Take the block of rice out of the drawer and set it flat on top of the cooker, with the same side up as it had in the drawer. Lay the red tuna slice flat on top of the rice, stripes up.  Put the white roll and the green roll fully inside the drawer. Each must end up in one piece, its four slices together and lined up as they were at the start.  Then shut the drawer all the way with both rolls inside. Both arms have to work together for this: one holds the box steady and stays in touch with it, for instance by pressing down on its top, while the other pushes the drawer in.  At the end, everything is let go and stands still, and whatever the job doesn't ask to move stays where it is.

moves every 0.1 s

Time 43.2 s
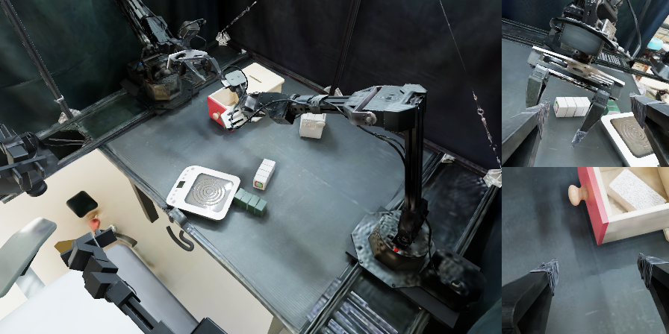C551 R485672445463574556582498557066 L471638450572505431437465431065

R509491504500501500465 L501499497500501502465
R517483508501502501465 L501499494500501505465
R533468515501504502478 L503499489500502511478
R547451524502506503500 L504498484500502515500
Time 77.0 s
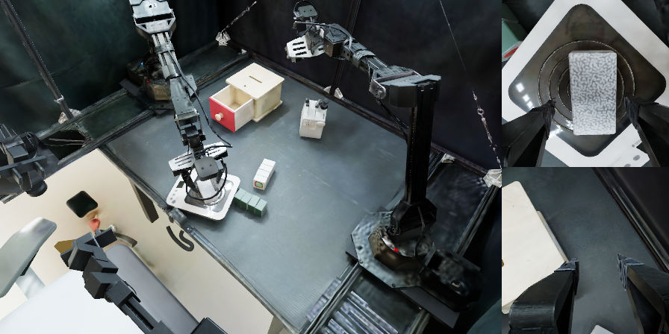C551 R538650496477574564594500534031 L466683386514597478410503456055

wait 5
L497487505
L494475512
L496466533499497500500
L498466553499495500500
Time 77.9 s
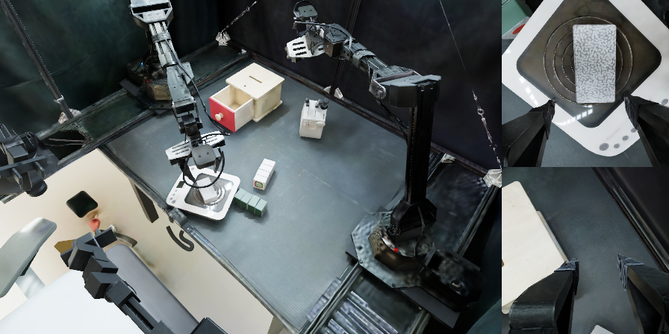C551 R538650496477574564594500534031 L465676394514597479411503455055

L507474569498492500500
L514483577498489500500
L517489577498489499509
L516490577498489499509
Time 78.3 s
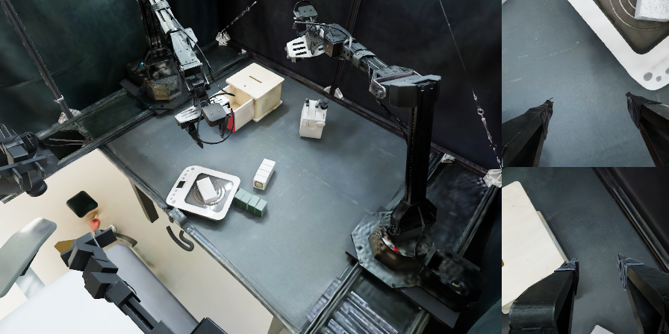C551 R538650496477574564594500534031 L470669420518596478417503444061

L515491576498489499505
L516492576499489500500
L513495562499491500500
L509498548500493501500
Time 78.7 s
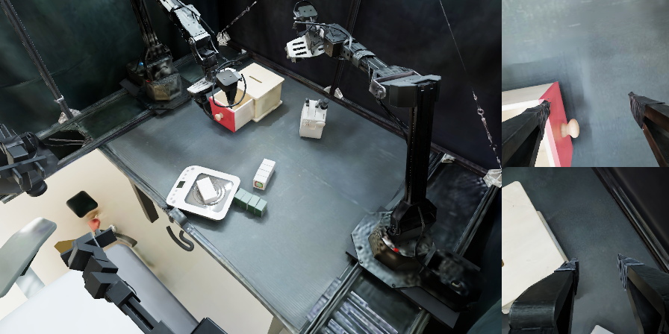C551 R538650496477574564594500534031 L475665445523595478425503434063

L506500539500495502500
L506500537500496502500
L508499543500494501500
L508499547500493501500
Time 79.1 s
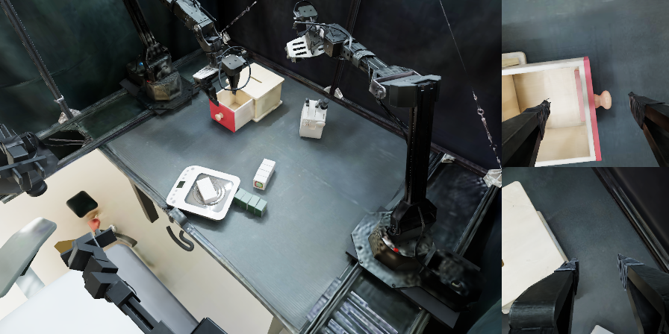C551 R538650496477574564594500534031 L478663459525595479429503429063

L507500538500494502500
L504502527501496503500
L500504512501499503500
L499505504
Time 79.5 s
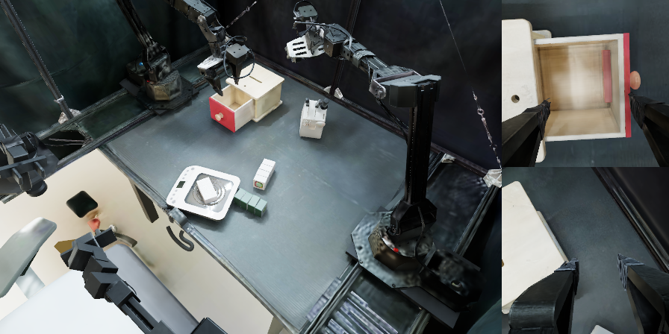C551 R538650496477574564594500534031 L480661468526595480433503426063

L499505501
L499505500
L499506500
L500505499
L500505500
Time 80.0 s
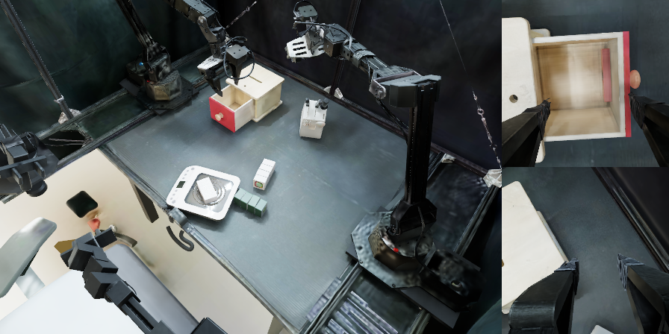C551 R538650496477574564594500534031 L480662468525595481432502426063

L500503500
hold
hold
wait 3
L495501491500501503500
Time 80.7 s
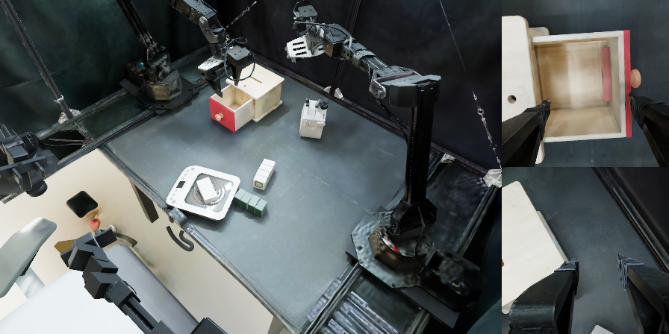C551 R538650496477574564594500534031 L480663468523595481432502426063

L490503482500501507500
L482512470500501512500
L477518462500501516500
L480529471500501514500
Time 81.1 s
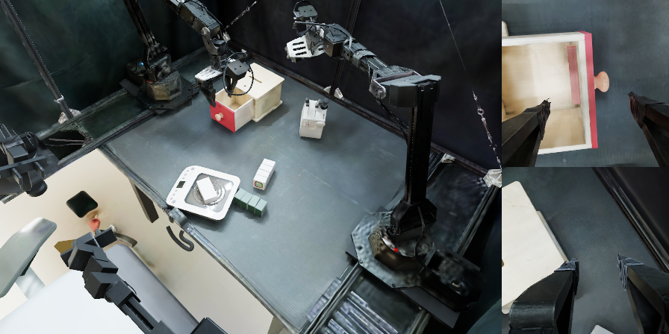C551 R538650496477574564594500534031 L473669460508598482432491427063

L486537483500500510500
L493538491499500506500
L494537495500500504500
L496526496
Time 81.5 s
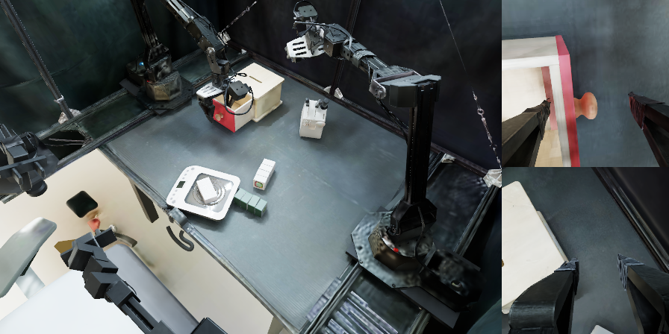C551 R538650496477574564594500534031 L471682456500598481434486426063

L498517496499501500500
L498508497
L498503497
L498501499
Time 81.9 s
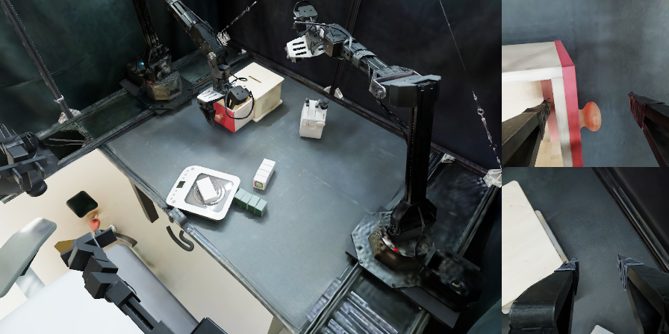C551 R538650496477574564594500534031 L471684455500598480434485426063

L499501500
L501502503500501499500
L503501504501501498500
L505502507502500498500
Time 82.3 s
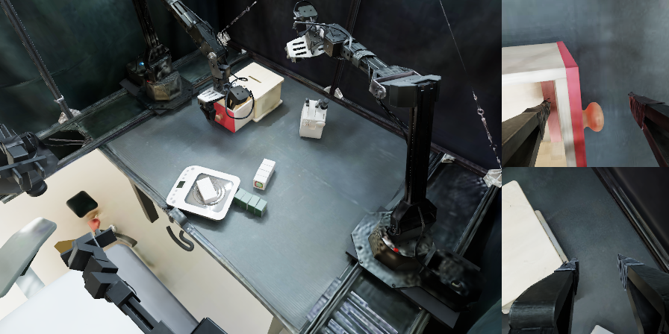C551 R538650496477574564594500534031 L472684456501598481433486427063

L506502509503500498500
L505502508502500498500
L504501507
L502496505498499499500
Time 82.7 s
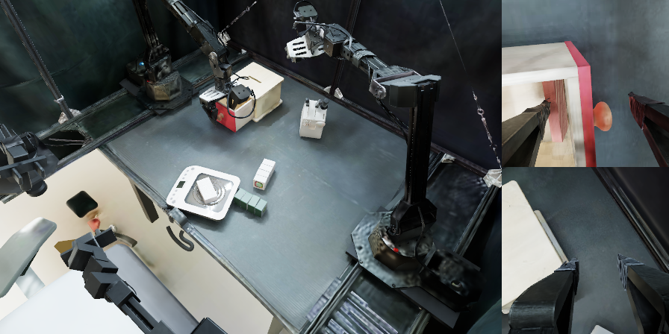C551 R538650496477574564594500534031 L474685458503598482433489427063

L501491504495499500500
L498491501493499503500
L495492498491498504500
L495494497493499503500
